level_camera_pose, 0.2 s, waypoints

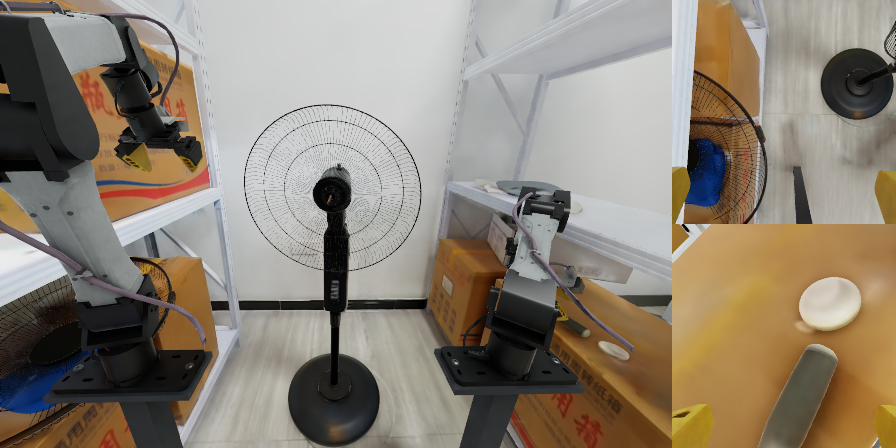R 704 464 614, 68 56 -47, -71 32 -63, 79. L -382 61 572, -2 88 47, 100 0 4, 94. Camera 1127, 0 32 95, 100 -2 0
R676616404568556453429532437079 L404515393498588547600500504094

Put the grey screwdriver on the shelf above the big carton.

R676616403568556452429532437078
